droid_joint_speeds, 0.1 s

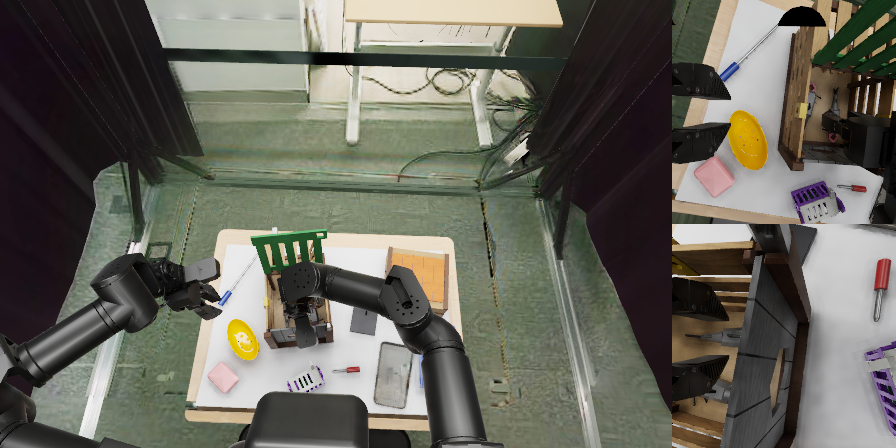R joints -77 -1 110 -61 32 -30 67, 437 54 64, 21 -12 -97, -25 95 -17, 41. L joints -82 79 -90 -122 30 52 -53, 387 287 203, 7 -25 -97, -97 -26 0, 27. Camera 65 -44 1292, 47 2 -88, 4 -100 0

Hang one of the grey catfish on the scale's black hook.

[0.48, 0.01, -0.61, 0.31, 0.65, -0.29, 0.11, 0.63, 0.00, 0.00, 0.00, 0.00, 0.00, 0.00, 0.00, 0.76]
